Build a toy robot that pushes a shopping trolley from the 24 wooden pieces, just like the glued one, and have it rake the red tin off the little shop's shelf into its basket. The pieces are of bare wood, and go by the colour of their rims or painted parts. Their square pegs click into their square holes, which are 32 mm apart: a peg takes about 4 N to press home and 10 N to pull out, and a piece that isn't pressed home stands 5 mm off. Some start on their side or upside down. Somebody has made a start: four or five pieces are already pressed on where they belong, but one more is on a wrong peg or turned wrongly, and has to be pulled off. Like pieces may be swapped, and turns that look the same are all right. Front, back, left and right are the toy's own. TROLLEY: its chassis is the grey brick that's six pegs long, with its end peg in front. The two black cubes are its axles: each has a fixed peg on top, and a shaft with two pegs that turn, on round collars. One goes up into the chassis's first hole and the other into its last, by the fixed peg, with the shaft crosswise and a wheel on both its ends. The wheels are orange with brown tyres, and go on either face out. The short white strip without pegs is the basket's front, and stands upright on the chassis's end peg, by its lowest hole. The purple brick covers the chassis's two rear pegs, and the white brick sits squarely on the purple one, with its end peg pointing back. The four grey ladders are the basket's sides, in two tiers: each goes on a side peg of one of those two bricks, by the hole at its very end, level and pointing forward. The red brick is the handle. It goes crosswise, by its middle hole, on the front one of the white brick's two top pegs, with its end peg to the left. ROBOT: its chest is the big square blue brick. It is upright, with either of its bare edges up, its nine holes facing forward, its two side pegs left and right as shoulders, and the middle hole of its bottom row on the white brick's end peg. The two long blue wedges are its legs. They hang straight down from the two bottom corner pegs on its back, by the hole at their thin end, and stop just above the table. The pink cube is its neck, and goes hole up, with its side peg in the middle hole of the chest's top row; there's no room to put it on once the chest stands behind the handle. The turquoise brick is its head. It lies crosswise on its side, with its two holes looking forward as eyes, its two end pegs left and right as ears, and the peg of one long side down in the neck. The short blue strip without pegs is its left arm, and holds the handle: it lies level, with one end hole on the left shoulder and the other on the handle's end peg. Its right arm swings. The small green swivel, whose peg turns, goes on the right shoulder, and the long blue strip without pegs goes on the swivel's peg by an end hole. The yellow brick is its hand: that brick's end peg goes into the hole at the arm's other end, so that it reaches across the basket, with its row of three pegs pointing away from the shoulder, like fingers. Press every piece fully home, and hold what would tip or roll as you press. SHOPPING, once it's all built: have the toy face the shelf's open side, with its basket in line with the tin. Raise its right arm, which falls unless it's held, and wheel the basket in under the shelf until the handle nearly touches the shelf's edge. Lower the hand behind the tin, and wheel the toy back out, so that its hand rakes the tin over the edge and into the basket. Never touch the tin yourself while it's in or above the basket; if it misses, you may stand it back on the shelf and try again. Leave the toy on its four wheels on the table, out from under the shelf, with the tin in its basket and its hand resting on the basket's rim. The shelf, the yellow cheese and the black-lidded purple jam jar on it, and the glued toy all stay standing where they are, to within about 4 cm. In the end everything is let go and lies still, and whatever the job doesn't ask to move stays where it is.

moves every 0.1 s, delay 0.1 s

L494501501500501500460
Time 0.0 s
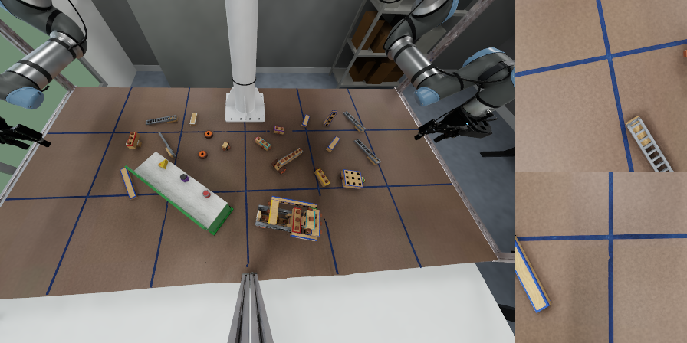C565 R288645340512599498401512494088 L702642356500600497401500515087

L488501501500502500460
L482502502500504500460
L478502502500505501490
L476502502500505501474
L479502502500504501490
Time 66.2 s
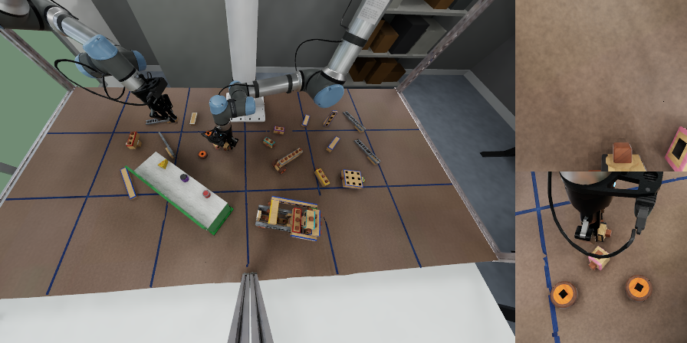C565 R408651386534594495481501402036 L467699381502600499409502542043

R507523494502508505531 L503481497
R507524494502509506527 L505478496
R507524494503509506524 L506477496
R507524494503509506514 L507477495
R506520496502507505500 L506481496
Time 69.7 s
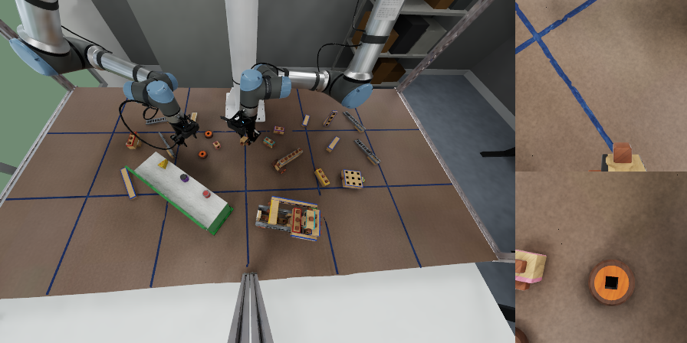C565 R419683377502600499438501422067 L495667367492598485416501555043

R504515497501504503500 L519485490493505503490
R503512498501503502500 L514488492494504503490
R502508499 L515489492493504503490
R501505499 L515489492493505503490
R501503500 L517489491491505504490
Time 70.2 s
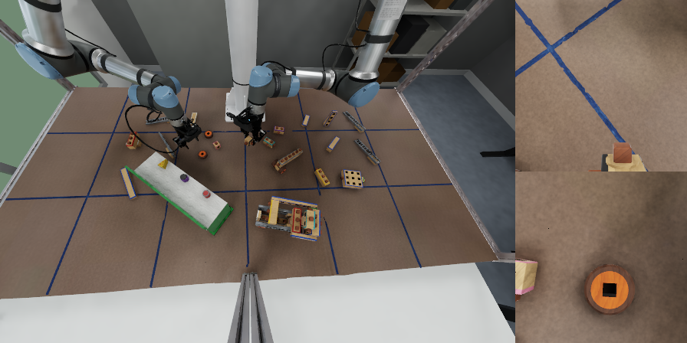C565 R420687376500600500435500424067 L500664365488597479419502559043

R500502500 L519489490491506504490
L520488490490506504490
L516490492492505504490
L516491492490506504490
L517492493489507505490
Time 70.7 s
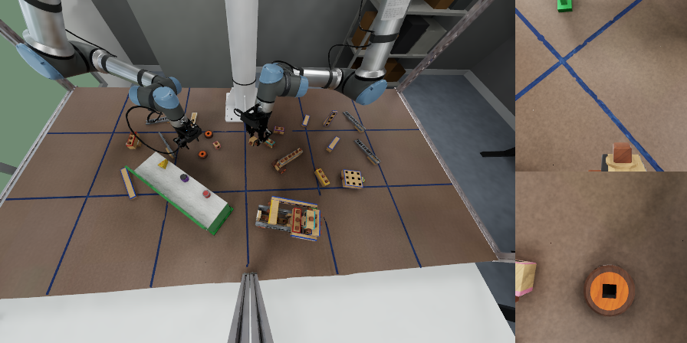C565 R420687376500600500435500424067 L506662362483594472423504563043

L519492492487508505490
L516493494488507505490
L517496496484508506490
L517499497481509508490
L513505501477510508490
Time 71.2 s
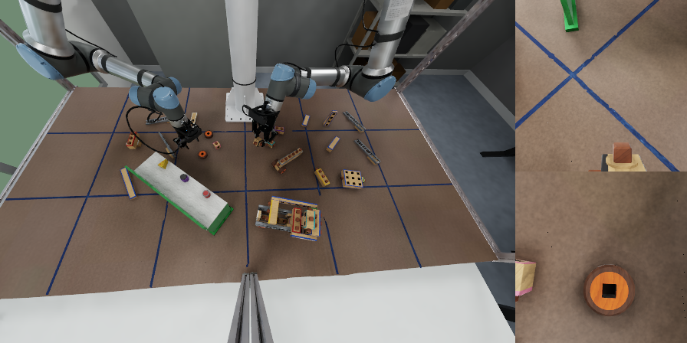C565 R420687376500600500435500424067 L512661360474588460428510569043

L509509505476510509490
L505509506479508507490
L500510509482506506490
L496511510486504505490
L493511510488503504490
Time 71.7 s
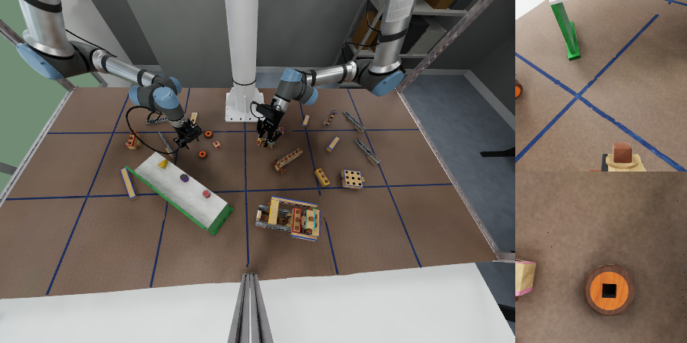C565 R420687376500600500435500424067 L513664362464577446433519572043

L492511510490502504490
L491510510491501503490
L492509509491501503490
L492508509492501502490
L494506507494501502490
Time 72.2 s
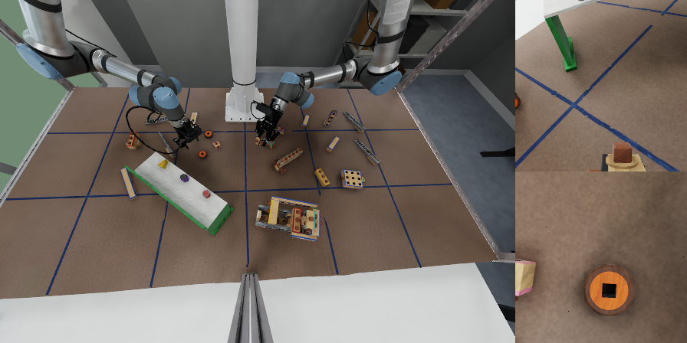C565 R420687376500600500435500424067 L511667365461570440434523571043

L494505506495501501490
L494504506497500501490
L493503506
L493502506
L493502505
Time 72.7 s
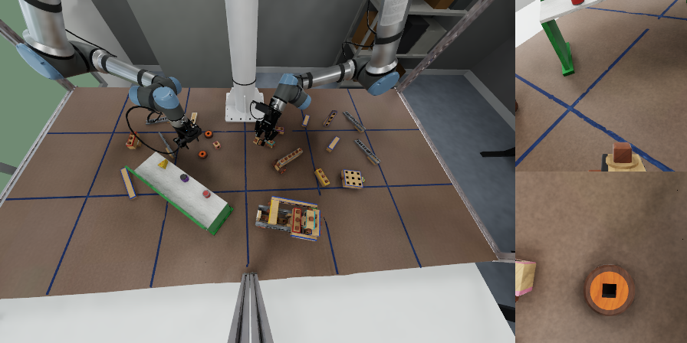C565 R420687376500600500435500424067 L510669367460567438434525571043

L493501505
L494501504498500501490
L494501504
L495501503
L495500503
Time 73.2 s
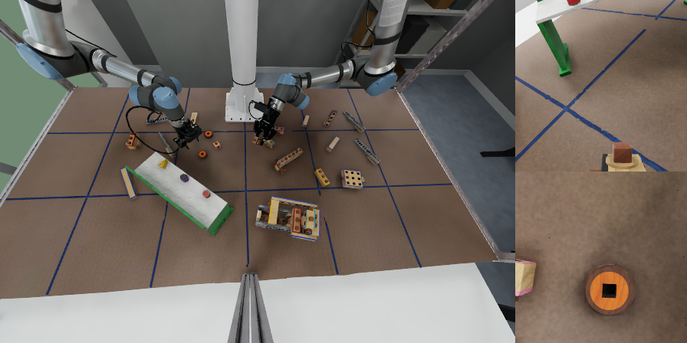C565 R420687376500600500435500424067 L509670368459567437434526570043

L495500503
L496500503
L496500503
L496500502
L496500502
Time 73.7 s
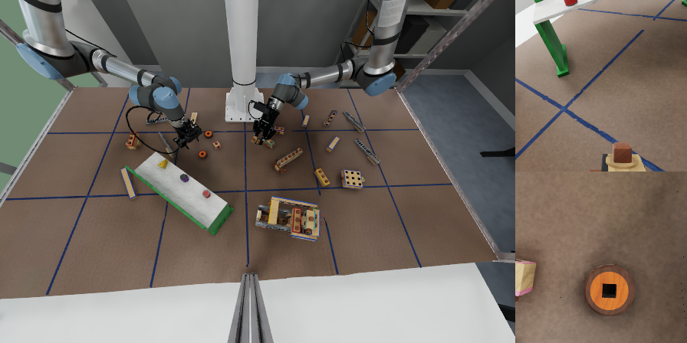C565 R420687376500600500435500424067 L508671369459566437434526570043

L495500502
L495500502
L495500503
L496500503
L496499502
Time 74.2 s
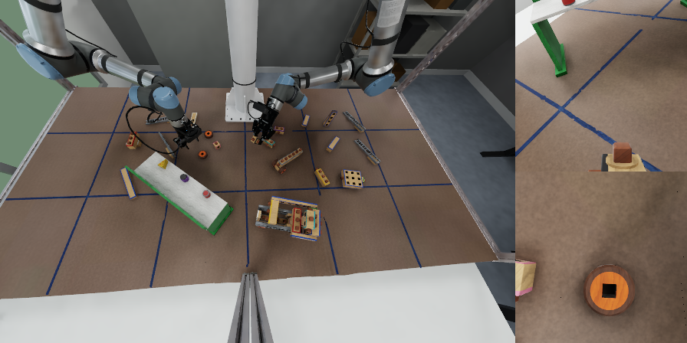C565 R420687376500600500435500424067 L507671370459566437434526570043

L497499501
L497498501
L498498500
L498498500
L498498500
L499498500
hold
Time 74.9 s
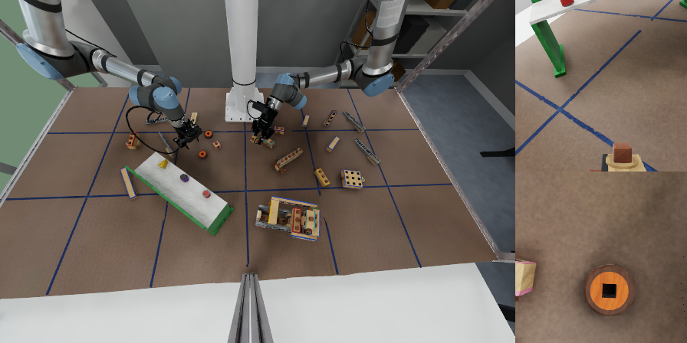C565 R420687376500600500435500424067 L506671370459566437434526570043

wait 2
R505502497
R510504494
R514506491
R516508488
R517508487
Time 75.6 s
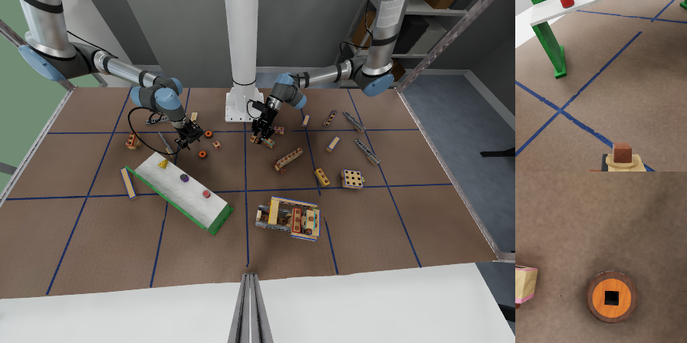C565 R422688375500600500435500424067 L506671370459566437434526570043

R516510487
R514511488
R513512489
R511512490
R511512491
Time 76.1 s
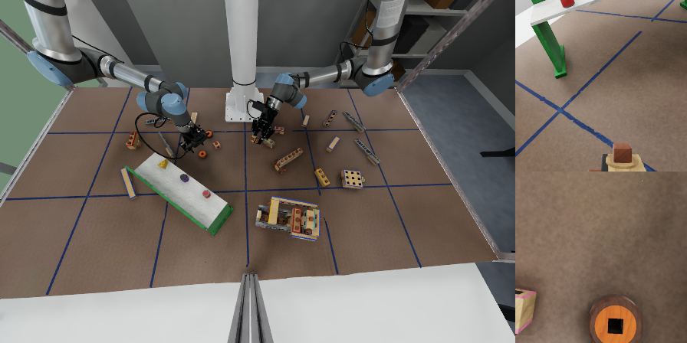C565 R427692371500600500435500424067 L506671370459566437434526570043

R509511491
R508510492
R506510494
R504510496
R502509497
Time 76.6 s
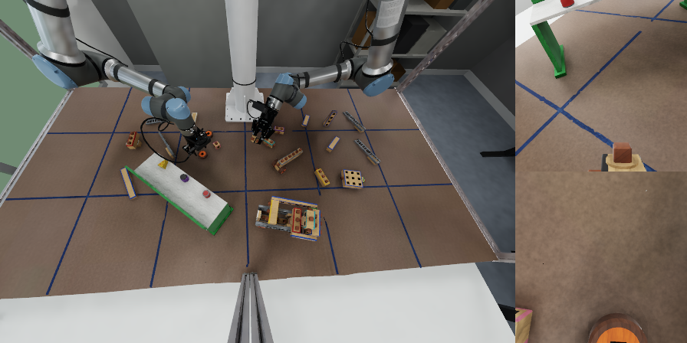C565 R429694370500600500435500424067 L506671370459566437434526570043

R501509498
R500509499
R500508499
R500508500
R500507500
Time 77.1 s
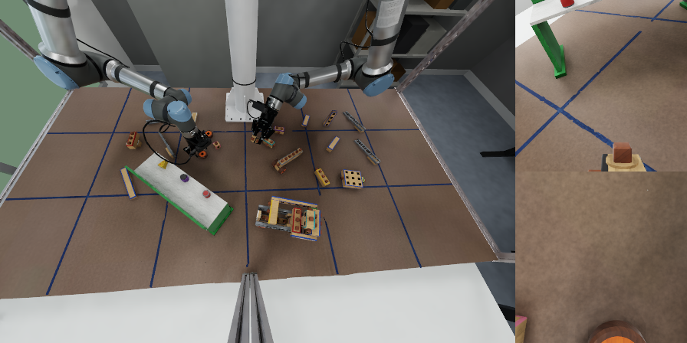C565 R430697369500600500435500424067 L506671370459566437434526570043

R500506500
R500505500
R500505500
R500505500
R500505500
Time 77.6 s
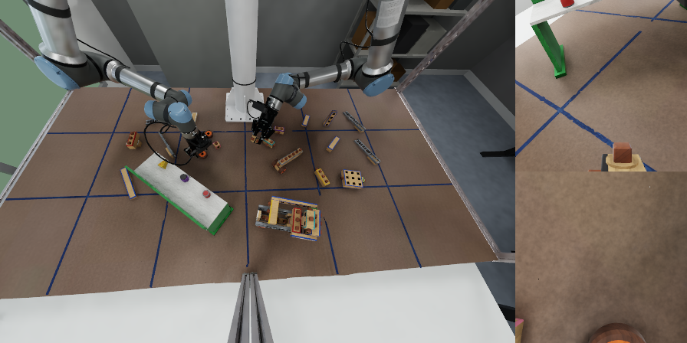C565 R430698369500600500435500424067 L506671370459566437434526570043

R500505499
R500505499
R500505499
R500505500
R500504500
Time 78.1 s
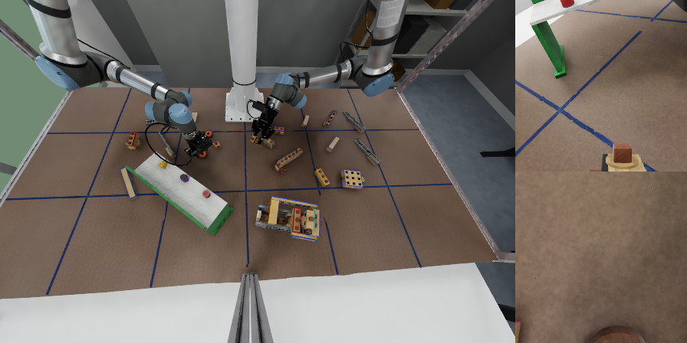C565 R430700369500600500435500424067 L506671370459566437434526570043

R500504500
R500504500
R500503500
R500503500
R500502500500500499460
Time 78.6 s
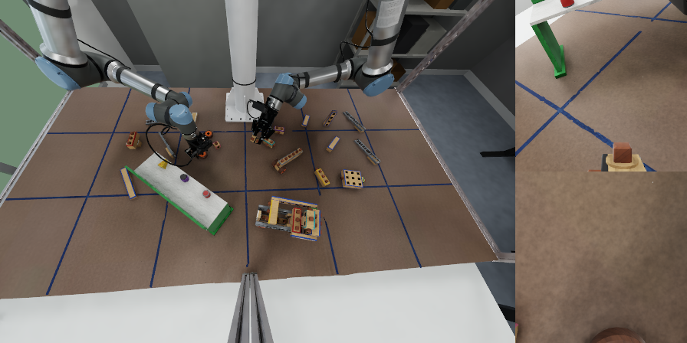C565 R430701369500600500435500424067 L506671370459566437434526570043

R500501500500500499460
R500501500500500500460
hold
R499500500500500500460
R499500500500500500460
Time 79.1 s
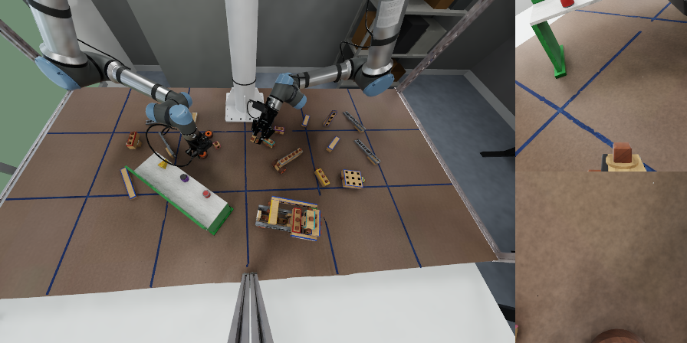C565 R430701369501600500435500424052 L506671370459566437434526570043

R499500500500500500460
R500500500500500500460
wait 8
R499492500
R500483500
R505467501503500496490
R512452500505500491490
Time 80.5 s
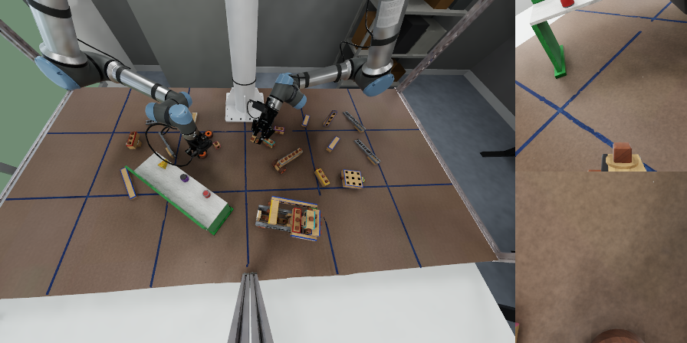C565 R430698369502600501435502424052 L506671370459566437434526570043

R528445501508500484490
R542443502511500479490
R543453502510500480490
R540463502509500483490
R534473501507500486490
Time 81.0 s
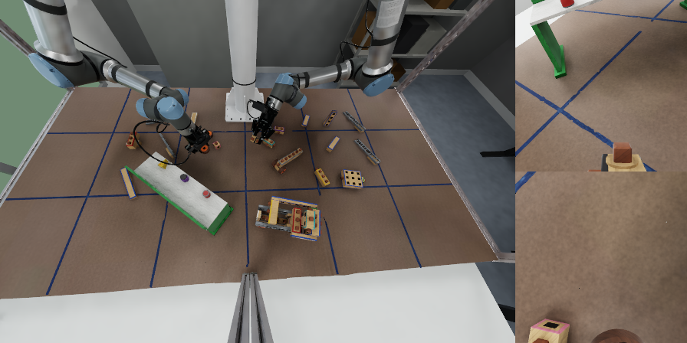C565 R439684370518598509437519425052 L506671370459566437434526570043

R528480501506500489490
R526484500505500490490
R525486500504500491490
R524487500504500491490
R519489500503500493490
